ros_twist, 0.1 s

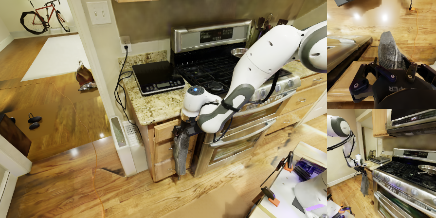R 585 134 -140, 13 -3 -99, 30 95 1, 88. Camera 213 589 561, 59 -48 -65, -64 -77 -2

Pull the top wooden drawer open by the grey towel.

twist: {linear: {x: 0.004, y: 0.002, z: 0.003}, angular: {x: -0.02, y: 0.00, z: 0.02}}
gripper: {position: 0.048}
